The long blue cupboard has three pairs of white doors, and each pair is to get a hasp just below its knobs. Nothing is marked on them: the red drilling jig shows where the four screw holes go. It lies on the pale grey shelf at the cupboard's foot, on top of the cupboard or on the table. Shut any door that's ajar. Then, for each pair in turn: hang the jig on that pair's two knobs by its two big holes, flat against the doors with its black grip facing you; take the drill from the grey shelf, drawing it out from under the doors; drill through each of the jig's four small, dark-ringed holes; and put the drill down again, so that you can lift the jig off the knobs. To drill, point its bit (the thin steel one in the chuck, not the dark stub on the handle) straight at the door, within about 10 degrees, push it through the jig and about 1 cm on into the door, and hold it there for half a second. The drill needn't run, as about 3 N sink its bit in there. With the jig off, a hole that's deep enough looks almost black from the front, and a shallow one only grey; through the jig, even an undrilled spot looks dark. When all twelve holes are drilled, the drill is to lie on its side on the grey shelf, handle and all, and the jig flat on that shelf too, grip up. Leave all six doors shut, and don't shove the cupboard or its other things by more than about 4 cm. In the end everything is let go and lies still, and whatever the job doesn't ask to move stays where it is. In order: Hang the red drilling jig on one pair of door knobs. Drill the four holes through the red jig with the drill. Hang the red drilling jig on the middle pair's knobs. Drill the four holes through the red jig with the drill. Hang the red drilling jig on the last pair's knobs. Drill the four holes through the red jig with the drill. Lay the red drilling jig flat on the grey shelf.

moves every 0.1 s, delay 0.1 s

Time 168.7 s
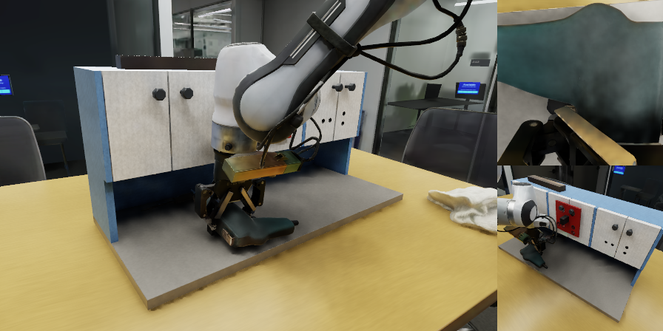C518 R491582396494600503415496447079e581450349

R503501500
R503501500
R502500500
hold
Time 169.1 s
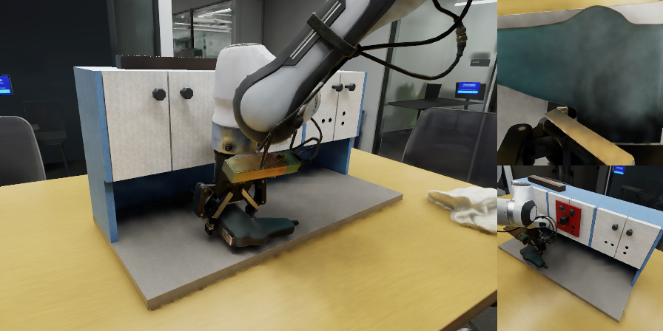C518 R491582396494600503415497447087e581450348

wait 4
R501486498
R502474497
R503456496
R505443495
R510452487
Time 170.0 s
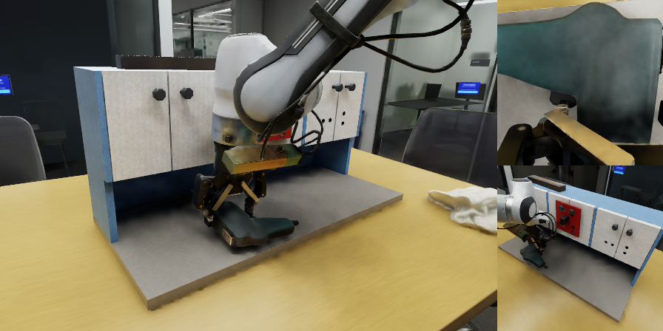C518 R490576397493600504414496448087e582448346

R515466482
R518483479498497499500
R518494480497497499500
R515497483497497499500
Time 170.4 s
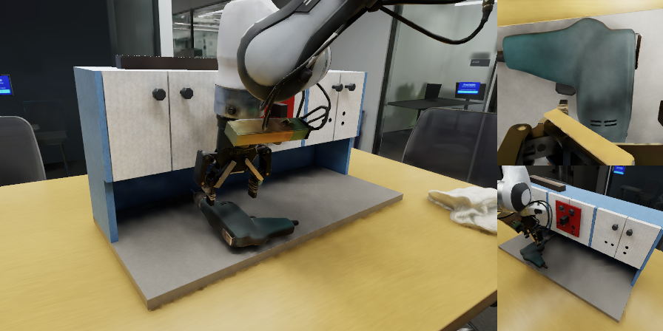C518 R493566394494600505414497449087e587441341

R512497487498498500500
R509495488498497501500
R508494489499498501500
R506494489499497501500
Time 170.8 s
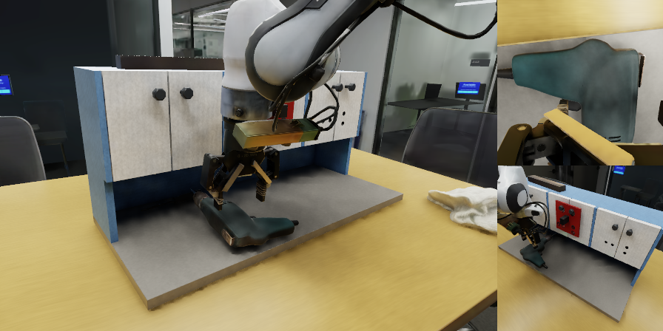C518 R496566390495600504414498449087e588439339

R505495491499497501500
R502495493499498502500
R501496496499498502500
R500497497499498502500
